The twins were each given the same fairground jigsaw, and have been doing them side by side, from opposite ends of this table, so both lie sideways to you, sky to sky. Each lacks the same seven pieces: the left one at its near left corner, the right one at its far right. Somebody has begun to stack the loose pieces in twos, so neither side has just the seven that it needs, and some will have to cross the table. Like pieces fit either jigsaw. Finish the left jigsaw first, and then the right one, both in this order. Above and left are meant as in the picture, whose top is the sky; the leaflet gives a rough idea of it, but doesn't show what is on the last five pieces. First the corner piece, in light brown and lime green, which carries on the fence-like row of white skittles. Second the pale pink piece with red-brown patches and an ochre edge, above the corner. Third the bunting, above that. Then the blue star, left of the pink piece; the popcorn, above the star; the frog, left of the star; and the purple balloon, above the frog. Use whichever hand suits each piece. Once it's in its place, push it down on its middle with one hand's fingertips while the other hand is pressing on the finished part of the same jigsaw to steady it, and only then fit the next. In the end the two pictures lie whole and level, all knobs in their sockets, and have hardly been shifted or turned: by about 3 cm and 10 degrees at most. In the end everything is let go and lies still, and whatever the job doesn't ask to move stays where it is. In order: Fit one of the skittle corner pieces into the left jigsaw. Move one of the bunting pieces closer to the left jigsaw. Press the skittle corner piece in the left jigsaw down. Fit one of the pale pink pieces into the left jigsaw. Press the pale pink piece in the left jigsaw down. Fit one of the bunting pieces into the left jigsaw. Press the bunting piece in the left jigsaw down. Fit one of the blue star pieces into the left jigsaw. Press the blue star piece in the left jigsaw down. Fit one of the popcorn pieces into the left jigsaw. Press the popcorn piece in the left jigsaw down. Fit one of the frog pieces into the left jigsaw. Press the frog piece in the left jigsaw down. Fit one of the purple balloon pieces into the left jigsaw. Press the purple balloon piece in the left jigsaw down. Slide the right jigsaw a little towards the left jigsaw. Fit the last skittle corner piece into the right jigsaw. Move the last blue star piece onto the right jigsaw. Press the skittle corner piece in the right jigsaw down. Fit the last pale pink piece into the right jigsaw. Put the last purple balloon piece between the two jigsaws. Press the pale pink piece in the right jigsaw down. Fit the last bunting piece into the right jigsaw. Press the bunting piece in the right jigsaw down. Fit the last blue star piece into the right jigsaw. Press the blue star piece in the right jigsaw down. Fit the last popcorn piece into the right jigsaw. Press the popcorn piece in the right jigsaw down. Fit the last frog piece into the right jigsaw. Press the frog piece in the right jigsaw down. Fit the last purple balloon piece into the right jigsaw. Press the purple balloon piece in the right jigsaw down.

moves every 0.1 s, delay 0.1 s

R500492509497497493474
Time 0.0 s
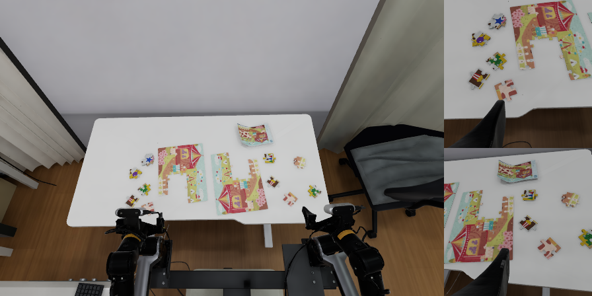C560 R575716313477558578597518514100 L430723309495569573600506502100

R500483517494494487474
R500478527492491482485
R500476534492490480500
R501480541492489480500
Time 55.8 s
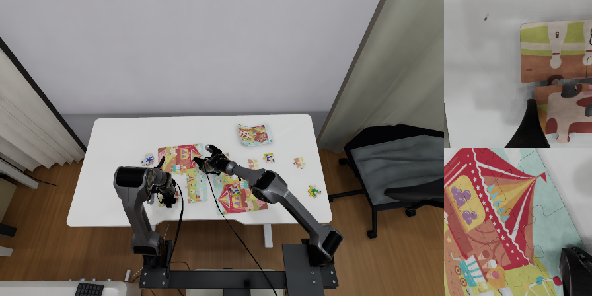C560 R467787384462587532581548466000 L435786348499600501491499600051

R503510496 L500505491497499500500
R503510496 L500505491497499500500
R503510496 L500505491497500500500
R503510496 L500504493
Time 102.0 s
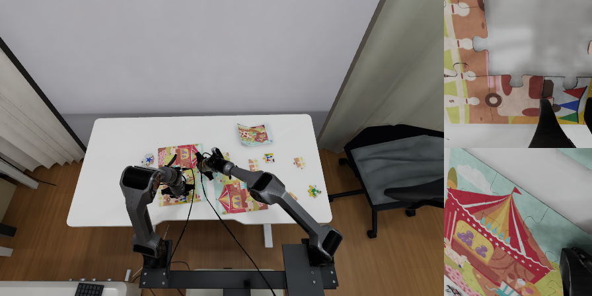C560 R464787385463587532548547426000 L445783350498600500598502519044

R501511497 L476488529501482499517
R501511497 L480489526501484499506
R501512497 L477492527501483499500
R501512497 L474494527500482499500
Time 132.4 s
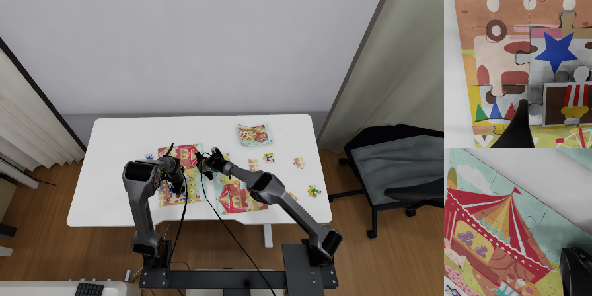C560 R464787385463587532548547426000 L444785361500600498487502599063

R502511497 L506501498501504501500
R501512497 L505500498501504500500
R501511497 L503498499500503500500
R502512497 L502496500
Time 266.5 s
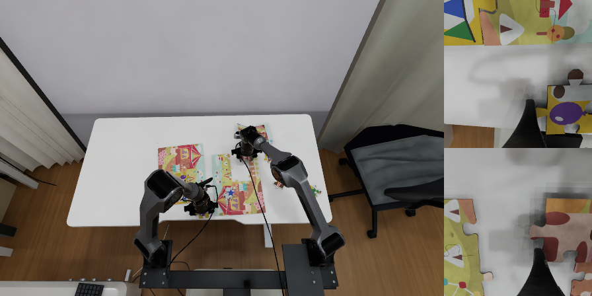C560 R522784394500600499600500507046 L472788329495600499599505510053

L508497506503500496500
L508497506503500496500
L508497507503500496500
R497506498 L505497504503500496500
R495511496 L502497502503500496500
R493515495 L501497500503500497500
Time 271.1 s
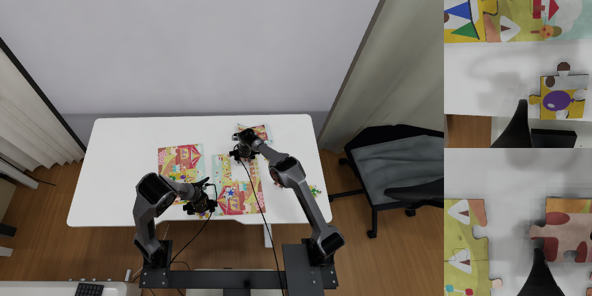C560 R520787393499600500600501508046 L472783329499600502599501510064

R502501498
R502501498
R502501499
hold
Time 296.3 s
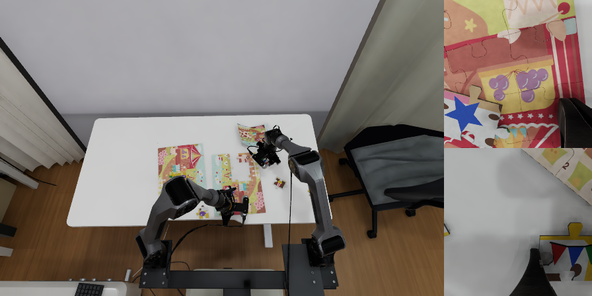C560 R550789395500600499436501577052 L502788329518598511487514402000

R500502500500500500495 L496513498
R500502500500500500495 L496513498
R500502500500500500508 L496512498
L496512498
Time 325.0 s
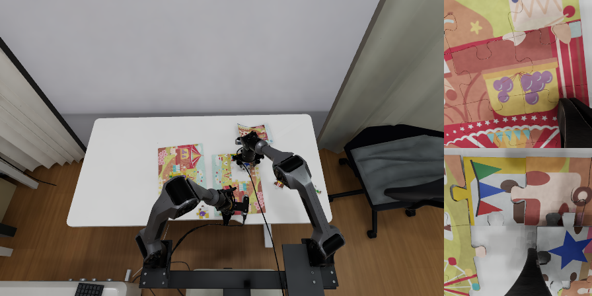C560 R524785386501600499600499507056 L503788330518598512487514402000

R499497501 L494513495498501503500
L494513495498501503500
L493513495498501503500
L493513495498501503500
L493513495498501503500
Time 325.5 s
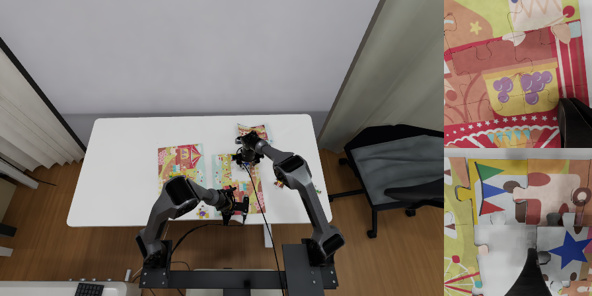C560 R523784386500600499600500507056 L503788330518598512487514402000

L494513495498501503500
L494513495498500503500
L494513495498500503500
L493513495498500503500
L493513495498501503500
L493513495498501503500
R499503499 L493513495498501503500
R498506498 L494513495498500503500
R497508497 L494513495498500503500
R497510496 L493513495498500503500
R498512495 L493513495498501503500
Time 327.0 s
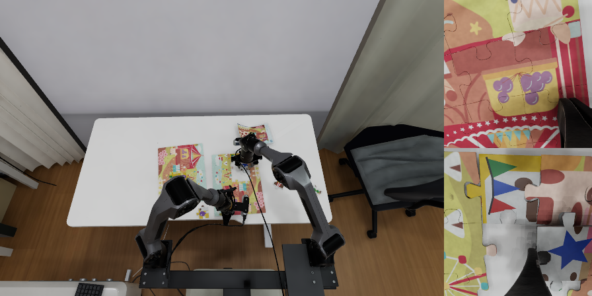C560 R521786385499600500600501508056 L503788330518598512487514402000

R502508497 L493513495498500503500
R502508497 L493513495498501503500
R502507497 L494513495498501503500
R502506498 L494513495498501503500
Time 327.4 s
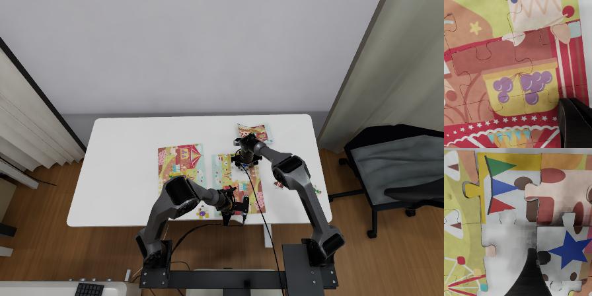C560 R521786385500600500600500507056 L503788330518598512487514402000

R501504499 L493513495498500503500
R500502499 L493513495498500503500
L493513495498500503500
L493513495498501503500
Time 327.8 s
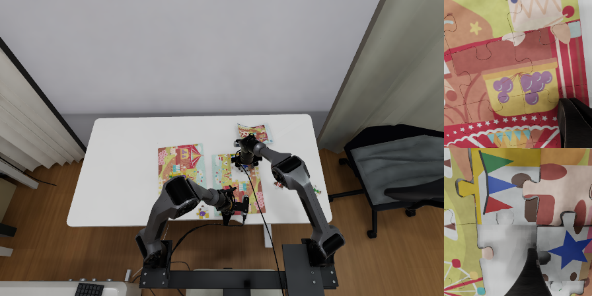C560 R522788385500600499600500507056 L503788330518598512487514402000

L493513495498501503500
L493513495498501503500
L494513495498500503500
L494513495498500503500
L493513495498500503500
L493513495498501503500
L493513495498501503500
L493513495498501503500
R500500500500500500514 L494513495498500503490
R500500500500500500507 L494513495498500503500
L493513495498500503500
L493513495498501503500
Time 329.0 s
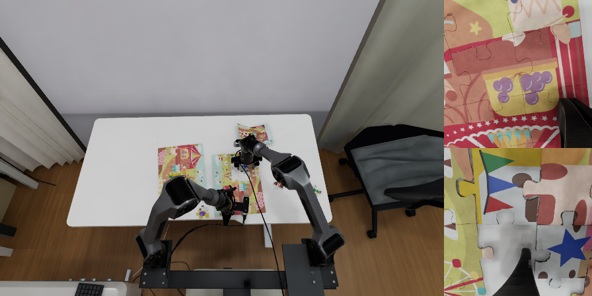C560 R522788385500600499600500507064 L503788330518598512487514402000

L494513495498501503500
L494513495498501503500
L493513495498500503500
R500494500 L493513495498500503500
R500488500 L493513495498500503500
R499488502 L493513495498501503500
R498489503 L493513495498501503500
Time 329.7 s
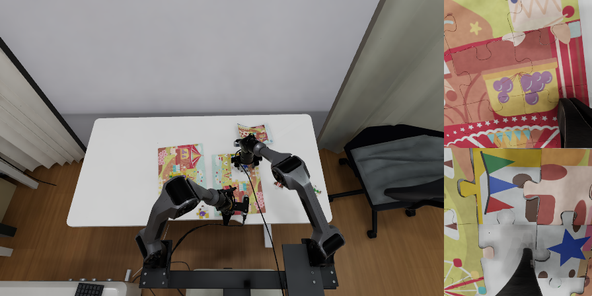C560 R522787385500600500600500507064 L503788330518598512487514402000

R498492503500500500460 L493513495498501503500
R498494503500500500460 L494513495498500503500
R498497503500500500460 L494513495498500503500
R498500502500500500469 L494513495498500503500
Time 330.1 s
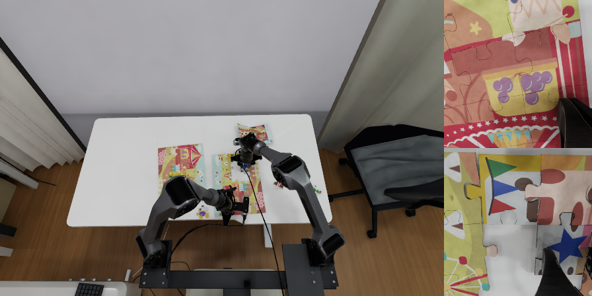C560 R521786386500600500600500507024 L503788330518598512487514402000

R499506502500500500482 L493513495498501503500
R499510501 L493513495498501503500
R500510500 L493513495498501503500
R500508500 L494513495498500503500
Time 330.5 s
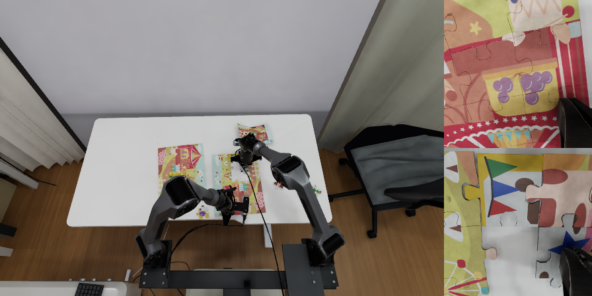C560 R521788385500600499600500507000 L503788330518598512487514402000

R501506498500500500500 L494513495498500503500
R504507495498500499500 L493513495498500503500
R506514491497500498500 L493513495498501503500
R507519489495500497500 L493513495498501503500
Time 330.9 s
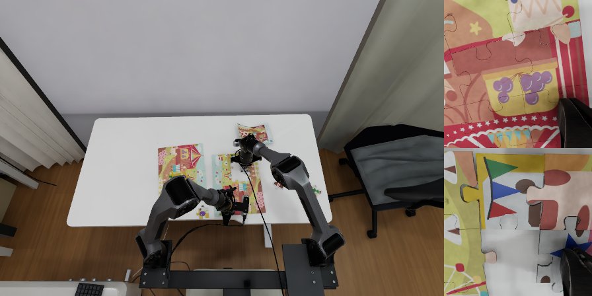C560 R521788386500600500600500507000 L503788330518598512487514402000

R508522488495500497500 L493513495498501503500
R509525486494500496500 L494513495498500503500
R510526486494500496500 L494513495498500503500
R509525486494500496500 L493513495498500503500
R509525486494500496500 L493513495498501503500
R509525486494500496500 L493513495498501503500
R509525486494500497500 L493513495498501503500
R508522487494500497500 L494513495498500503500
R508520488495500497500 L494513495498500503500
R507517490496500497500 L493513495498500503500
R507515491496500497500 L493513495498501503500
R506513492496500498500 L493513495498501503500
R506513491496500498500 L493513495498501503500
R506514491496500498500 L494513495498500503500
R506514491496500498500 L494513495498500503500
R506513491496500498500 L493513495498500503500
R506514491496500498500 L493513495498501503500
R506514491496500498500 L493513495498501503500
R506514491496500498500 L493513495498501503500
R506513492497500498500 L494513495498500503500
R506513492497500498500 L494513495498500503500
R506513492496500498500 L494513495498500503500
R506513492496500498500 L493513495498501503500
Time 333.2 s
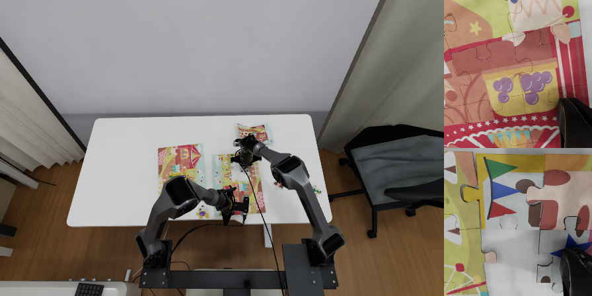C560 R521788386499600500600501507000 L503788330518598512487514402000

R506513492496500498500 L493513495498501503500
R506513492496500498500 L494513495498501503500
R504503495498500499500 L494513495498500503500
R501494499500500500500 L493513495498500503500
R501488499 L493513495498500503500
R501481499 L493513495498501503500
R513478492499505500540 L493513495498501503500
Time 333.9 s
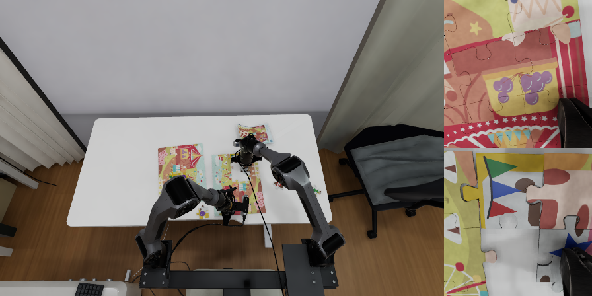C560 R521788385500600500600500507000 L503788330518598512487514402000

R525475486500510500540 L493513495498501503500
R529477485501513501540 L494513495498500503500
R533483487502516501533 L494513495498500503500
R535487489503517502519 L493513495498500503500
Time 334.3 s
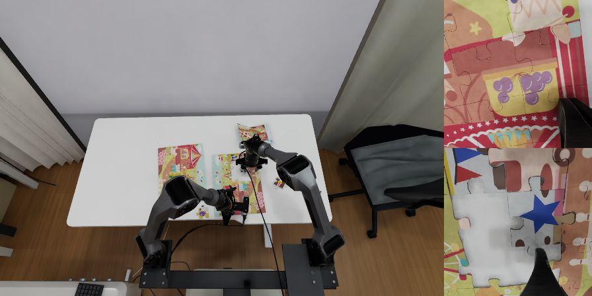C560 R530783377501600497600499496055 L503788330518598512487514402000

R531489490503515502507 L493513495498501503500
R532491489503516501500 L493513495498501503500
R532492487503517501500 L493513495498501503500
R529493490503515501500 L494513495498500503500
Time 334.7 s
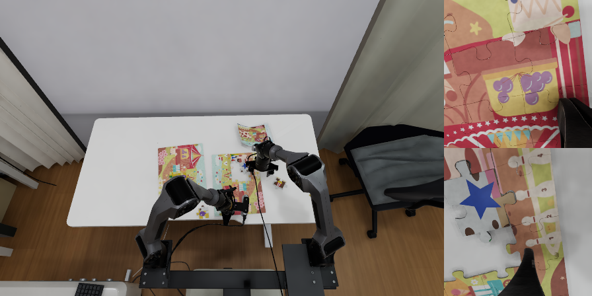C560 R539782372501600497598498481062 L503788330518598512487514402000

R530496489503515502500 L494513495498500503500
R530498488503516502500 L493513495498500503500
R527498490503515501500 L493513495498501503500
R523500491503514501500 L493513495498501503500
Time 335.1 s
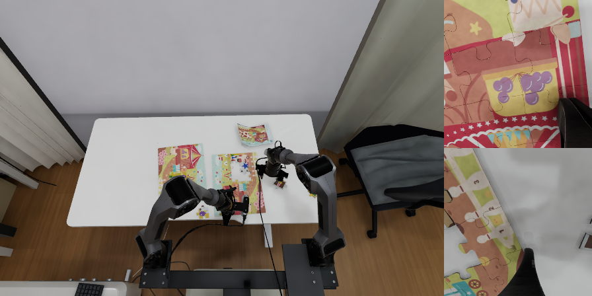C560 R551782365501600497593498463062 L503788330518598512487514402000

R519500494503512501500 L493513495498501503500
R516500495503510501500 L493513495498500503500
R514500496503508501500 L494513495498500503500
R511499498503507501500 L494513495498500503500
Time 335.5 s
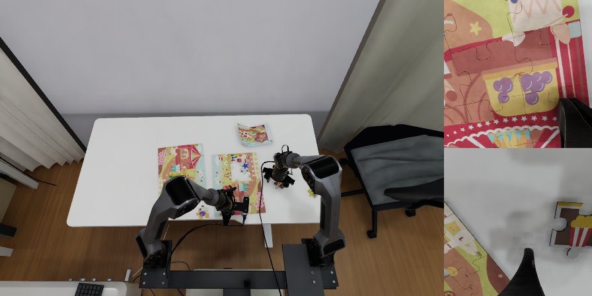C560 R556784361501600497589498454062 L503788330518598512487514402000

R509498500502506501500 L493513495498501503500
R505499502502504501500 L493513495498501503500
R502501503502502501500 L493513495498501503500
R500502503 L494513495498500503500
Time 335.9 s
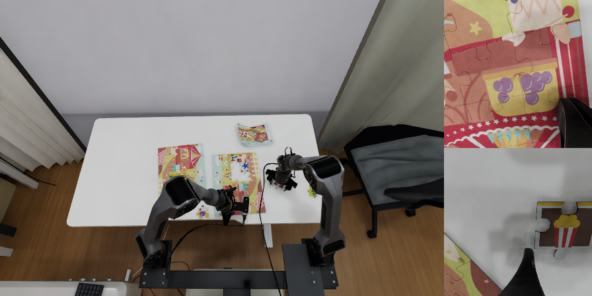C560 R558785359500600497586499449062 L503788330518598512487514402000

R499504503 L494513495498500503500
R499504502 L493513495498500503500
R500503502 L493513495498501503500
R500500502 L493513495498501503500
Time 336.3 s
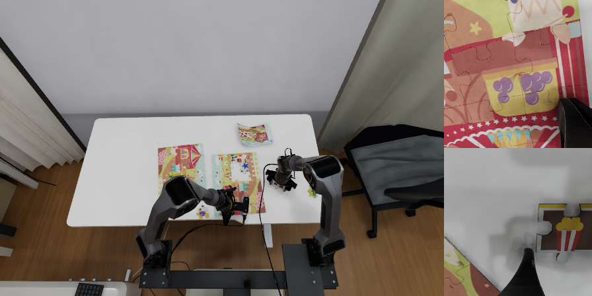C560 R558787359500600498586499449062 L503788330518598512487514402000

R500499502 L493513495498501503500
R500499502 L494513495498500503500
R500499503 L494513495498500503500
R500499503 L494513495498500503500
R500499502 L493513495498501503500
R499499502 L493513495498501503500
R500499502 L493513495498501503500
R500499502 L493513495498500503500
L494513495498500503500
L494513495498500503500
R500499502 L493513495498501503500
R499502503 L493513495498501503500
R499505503 L493513495498501503500
R500508504 L494513495498500503500
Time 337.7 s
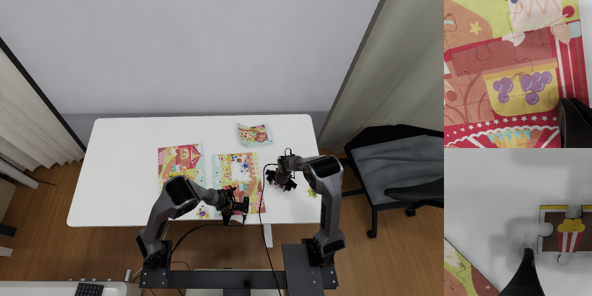C560 R558787360499600499586500449062 L503788330518598512487514402000

R500507502 L494513495498500503500
R502506499 L493513495498500503500
R502504496 L493513495498501503500
R502503495 L493513495498501503500
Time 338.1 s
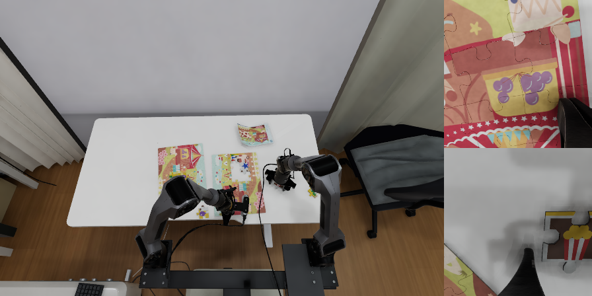C560 R558788361499600500586500449062 L503788330518598512487514402000

R502503494 L493513495498501503500
R502503494498500499495 L494513495498500503500
R502502495499500499495 L493513495498500503500
R502502495499500499495 L493513495498500503500
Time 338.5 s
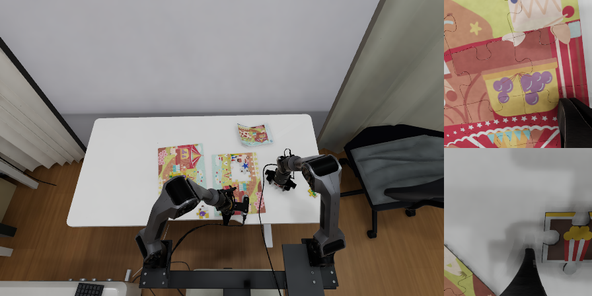C560 R558789361499600500586501448058 L503788330518598512487514402000

R502502496499500499495 L493513495498501503500
R502502496498500499495 L493513495498501503500
R502502496498499499495 L493513495498501503500
R502502496499499499495 L494513495498500503500
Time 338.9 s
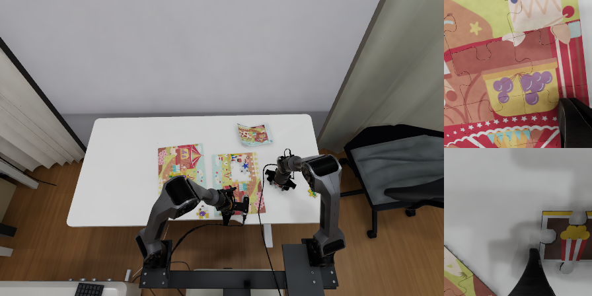C560 R558789361499600500585501448053 L503788330518598512487514402000

R501502497499499500495 L494513495498500503500
R501502497499499500495 L493513495498500503500
R501502498499499500495 L493513495498501503500
R501501498499500500508 L494513495498501503500
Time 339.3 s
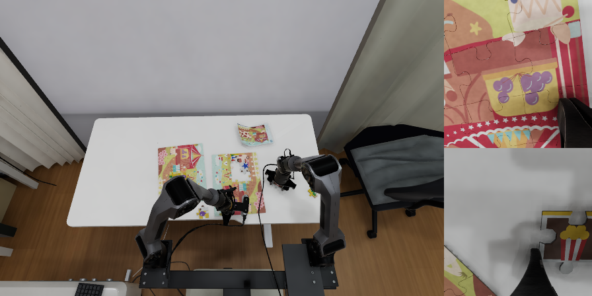C560 R558789361499600500585501448051 L503788330518598512487514402000

R501501498 L494513495498501503500
R501501498 L493513495498500503500
R501501498 L493513495498500503500
L493513495498500503500
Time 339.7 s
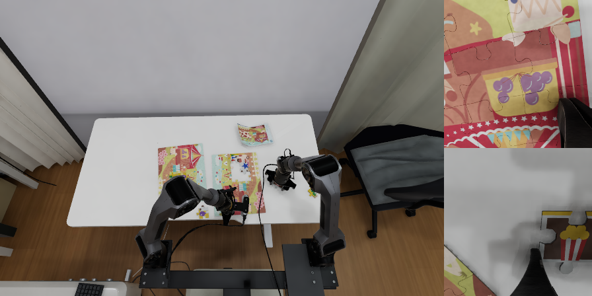C560 R558789361499600500585501448051 L503788330518598512487514402000

L493513495498501503500
L493513495498501503500
L493513495498501503500
L493513495498500503500
L494513495498500503500
L493513495498500503500
L493513495498501503500
L493513495498501503500
R500493501 L493513495498501503500
R499485502 L494513495498500503500
R500482501 L494513495498500503500
R499479502 L493513495498500503500
R498482507504477501500 L493513495498501503500
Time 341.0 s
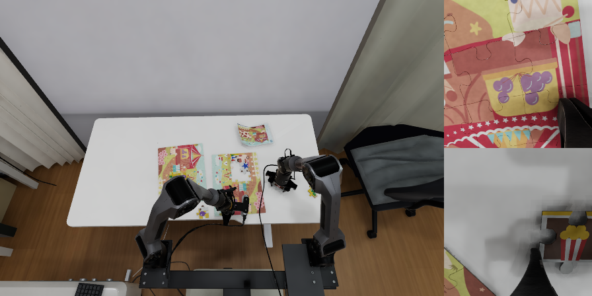C560 R559787358500600497586498449051 L503788330518598512487514402000

R497486509504454501500 L493513495498501503500
R497489509504436501500 L493513495498501503500
R496490511505429501500 L493513495498500503500
R496490510505427501500 L494513495498500503500
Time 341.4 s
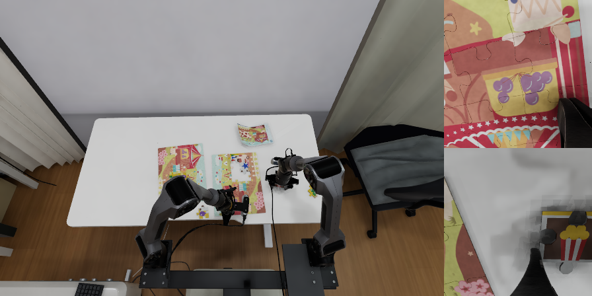C560 R559786357500600496600499494051 L503788330518598512487514402000

R496490511505427501500 L494513495498500503500
R486485519505442501500 L493513495498501503500
R476479529505458501500 L493513495498501503500
R467476537506471502500 L493513495498501503500
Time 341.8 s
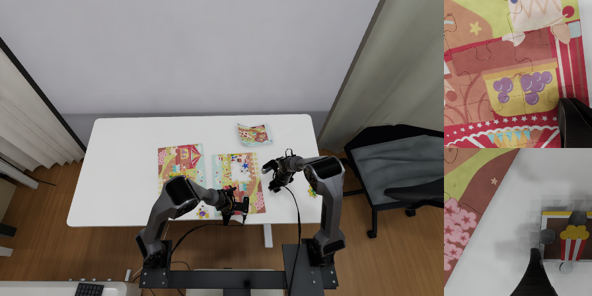C560 R559785358501600496578502562051 L503788330518598512487514402000

R463477538505474501500 L494513495498500503500
R462481536503475501500 L494513495498500503500
R461483535503476500500 L493513495498500503500
R472487526503484501500 L493513495498501503500
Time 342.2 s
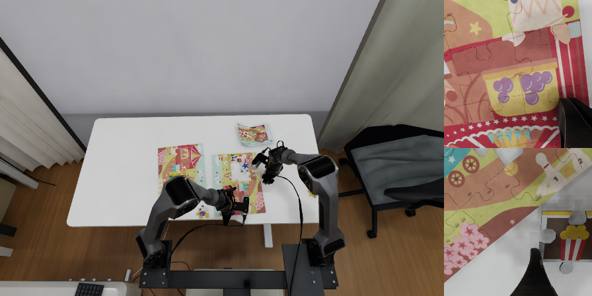C560 R548781369500600498554501584051 L503788330518598512487514402000

R471487525503484501500 L493513495498501503500
R468488528503482501500 L493513495498501503500
R473488524503485501500 L493513495498500503500
R469488525503484501500 L494513495498500503500
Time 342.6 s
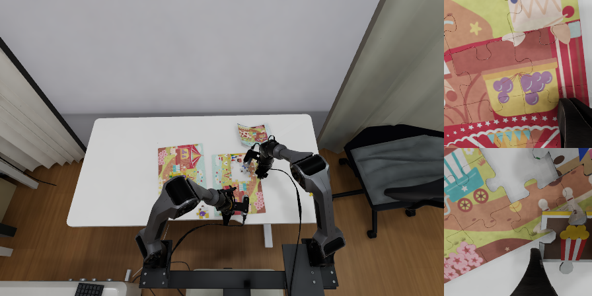C560 R542780375501600498540502592051 L503788330518598512487514402000

R466488527503482501500 L493513495498500503500
R471488523503486501500 L493513495498501503500
R468489523503484501500 L493513495498501503500
R466491523503483501500 L493513495498501503500
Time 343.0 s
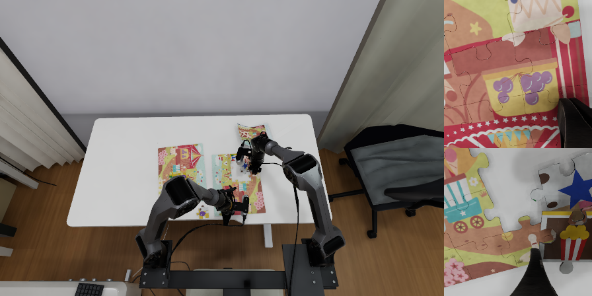C560 R534780381501600498524502597051 L503788330518598512487514402000

R471491521503485502500 L493513495498500503500
R472492516503486502500 L494513495498500503500
R473493514503487502500 L494513495498500503500
R473493513503488502500 L493513495498501503500
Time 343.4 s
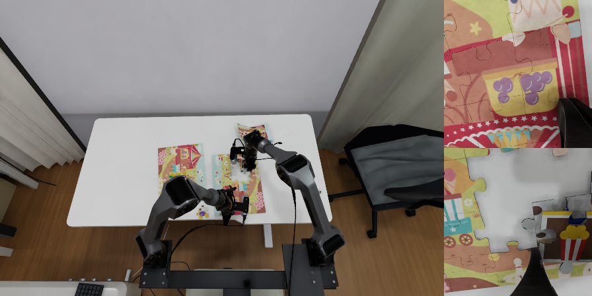C560 R526782386501600498506502600051 L503788330518598512487514402000

R474492512503490502500 L493513495498501503500
R481490510503493502500 L493513495498501503500
R485491506503496502500 L493513495498500503500
R487492503503497502500 L493513495498500503500
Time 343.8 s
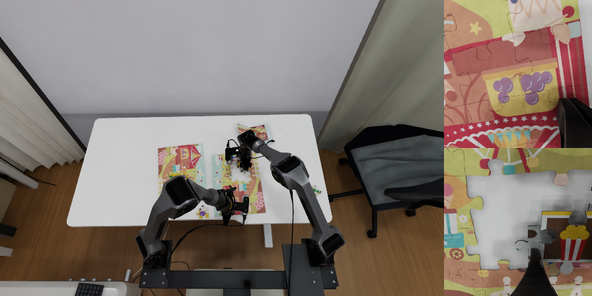C560 R521784387501600497497503600051 L503788330518598512487514402000

R487493502503498502500 L494513495498500503500
R486494501504498502500 L493513495498501503500
R487494502504499502500 L493513495498501503500
R487495502504499502500 L493513495498501503500
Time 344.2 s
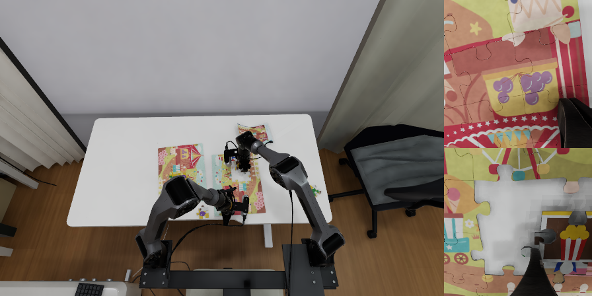C560 R520785385502600496495504600051 L503788330518598512487514402000

R489493505504499503500 L494513495498500503500
R490492506504500503500 L494513495498500503500
R491490507504500503500 L493513495498500503500
R492490507504500502500 L493513495498501503500
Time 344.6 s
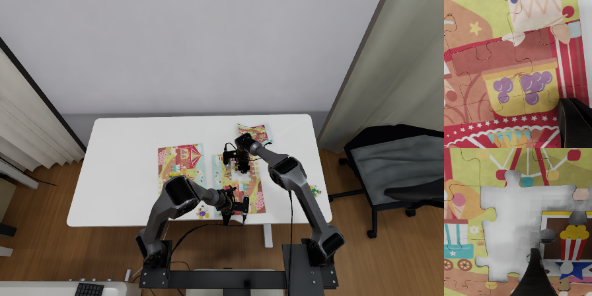C560 R519786384502600497493504600051 L503788330518598512487514402000

R492489507504500502500 L493513495498501503500
R491489507504500502500 L493513495498501503500
R492490506504500502500 L493513495498500503500
R494491506503500502500 L494513495498500503500
R496492506503501502500 L494513495498500503500
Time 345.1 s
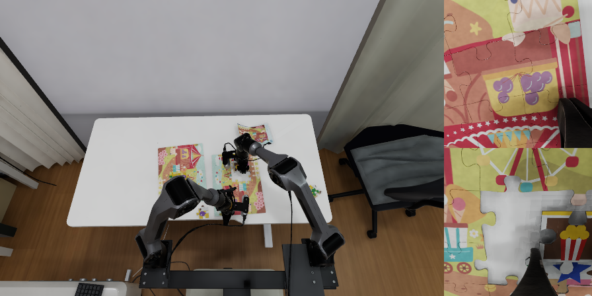C560 R518786385501600498493502600051 L503788330518598512487514402000

R498493504 L493513495498501503500
R499496503 L493513495498500503500
L493513495498501503500
L493513495498500503500
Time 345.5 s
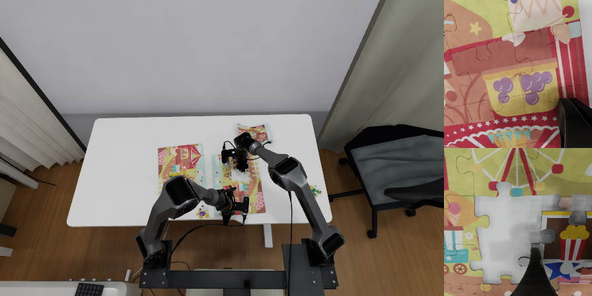C560 R517784386500600500493500600051 L503788330518598512487514402000

L493513495498501503500
R499504499 L494513495498500503500
R498506498 L493513495498501503500
R497508497 L493513495498500503500
R496511496499499500500 L493513495498501503500
R496513495 L493513495498500503500
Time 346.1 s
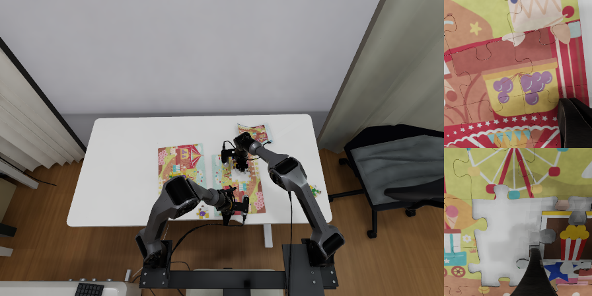C560 R516784386499600501494499600051 L503788330518598512487514402000

R497515494 L493513495498501503500
R498512495 L493513495498500503500
R498508496 L494513495498501503500
R499506496 L494513495498500503500
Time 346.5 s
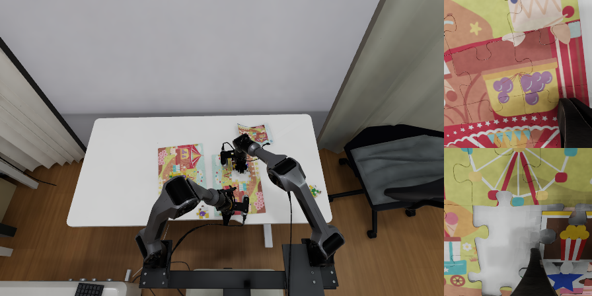C560 R516786386499600501493499600051 L503788330518598512487514402000

R500506496 L493513495498501503500
R500506497 L493513495498500503500
R500506497 L493513495498501503500
R500506497 L494513495498500503500
R500504498 L494513495498501503500
R499501499 L493513495498500503500
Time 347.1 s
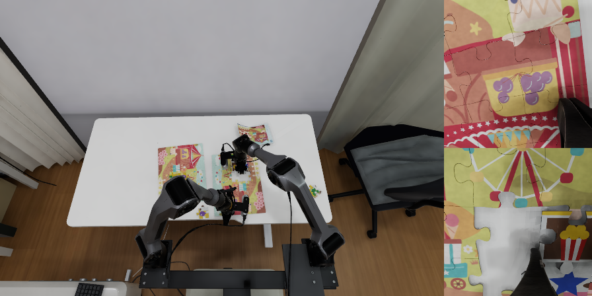C560 R516787385500600500493500600051 L503788330518598512487514402000

L493513495498501503500
L493513495498500503500
L493513495498501503500
L493513495498500503500
L493513495498501503500
L493513495498500503500
L493513495498501503500
L493513495498500503500
L493513495498501503500
L494513495498500503500
R502492503 L494513495498501503500
R504484506 L493513495498500503500
R505486505 L493513495498501503500
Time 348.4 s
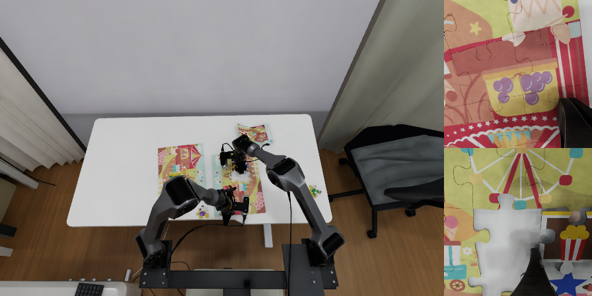C560 R515787386499600501493499600051 L503788330518598512487514402000

R504489503 L493513495498500503500
R502495501 L493513495498501503500
R501499500 L493513495498500503500
R500501499 L493513495498501503500
